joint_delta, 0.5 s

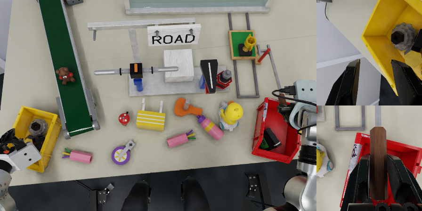R joints -66 -77 37 36 58 72 26, 336 -345 115, 53 -1 -85, -2 -100 0, 20. L joints 3 58 44 4 22 -15 -60, 262 394 124, 80 7 -60, -57 -24 -78, 36. Camera 138 14 821, 28 0 -96, -2 -100 0

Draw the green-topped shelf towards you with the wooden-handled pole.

R735288501357617326618488 L500500500500500500500501
